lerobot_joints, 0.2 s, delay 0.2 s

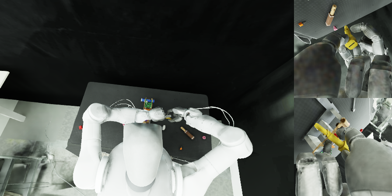R joints 131 -44 -75 100 -53 -11 20, 399 -170 189, -30 51 -80, -95 -22 21, 21, tips -41 -81 195, -37 -107 193, -21 -77 97, -3 -80 91, 17 -87 79. L joints 94 -16 -33 87 -125 -39 -18, 396 -151 211, 26 -60 -76, 36 -67 65, 16, tips -41 88 192, -40 111 192, -20 80 100, 0 82 92, 19 85 84. Camera 52 -12 1242, 43 2 -90, 10 -99 2
{"right_j1.pos": 130.8, "right_j2.pos": -44.4, "right_j3.pos": -74.6, "right_j4.pos": 99.8, "right_j5.pos": -52.9, "right_j6.pos": -11.2, "right_j7.pos": 20.5, "right_grip.pos": 22, "right_thumb_x.pos": -41.2, "right_thumb_y.pos": -81.5, "right_thumb_z.pos": 195.0, "right_index_x.pos": -37.3, "right_index_y.pos": -107.0, "right_index_z.pos": 193.2, "right_middle_x.pos": -21.3, "right_middle_y.pos": -76.7, "right_middle_z.pos": 97.2, "right_ring_x.pos": -2.9, "right_ring_y.pos": -80.1, "right_ring_z.pos": 91.4, "right_little_x.pos": 17.1, "right_little_y.pos": -86.8, "right_little_z.pos": 79.3, "left_j1.pos": 93.7, "left_j2.pos": -15.6, "left_j3.pos": -33.1, "left_j4.pos": 87.3, "left_j5.pos": -125.1, "left_j6.pos": -38.6, "left_j7.pos": -17.8, "left_grip.pos": 17, "left_thumb_x.pos": -41.4, "left_thumb_y.pos": 87.9, "left_thumb_z.pos": 191.5, "left_index_x.pos": -40.4, "left_index_y.pos": 111.2, "left_index_z.pos": 192.3, "left_middle_x.pos": -20.3, "left_middle_y.pos": 79.6, "left_middle_z.pos": 100.4, "left_ring_x.pos": -0.1, "left_ring_y.pos": 81.9, "left_ring_z.pos": 91.5, "left_little_x.pos": 19.0, "left_little_y.pos": 85.3, "left_little_z.pos": 84.0}

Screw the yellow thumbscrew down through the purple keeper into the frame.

{"right_j1.pos": 130.8, "right_j2.pos": -45.6, "right_j3.pos": -74.3, "right_j4.pos": 99.7, "right_j5.pos": -54.0, "right_j6.pos": -10.5, "right_j7.pos": 20.5, "right_grip.pos": 34, "right_thumb_x.pos": -43.1, "right_thumb_y.pos": -77.5, "right_thumb_z.pos": 196.8, "right_index_x.pos": -38.9, "right_index_y.pos": -111.7, "right_index_z.pos": 195.1, "right_middle_x.pos": -21.4, "right_middle_y.pos": -76.8, "right_middle_z.pos": 97.0, "right_ring_x.pos": -2.9, "right_ring_y.pos": -80.1, "right_ring_z.pos": 91.4, "right_little_x.pos": 17.1, "right_little_y.pos": -86.8, "right_little_z.pos": 79.3, "left_j1.pos": 93.7, "left_j2.pos": -15.6, "left_j3.pos": -33.1, "left_j4.pos": 87.3, "left_j5.pos": -125.1, "left_j6.pos": -38.6, "left_j7.pos": -17.8, "left_grip.pos": 0, "left_thumb_x.pos": -41.4, "left_thumb_y.pos": 87.9, "left_thumb_z.pos": 191.5, "left_index_x.pos": -40.4, "left_index_y.pos": 111.2, "left_index_z.pos": 192.3, "left_middle_x.pos": -20.3, "left_middle_y.pos": 79.6, "left_middle_z.pos": 100.4, "left_ring_x.pos": 0.0, "left_ring_y.pos": 81.9, "left_ring_z.pos": 91.6, "left_little_x.pos": 18.9, "left_little_y.pos": 85.4, "left_little_z.pos": 83.9}
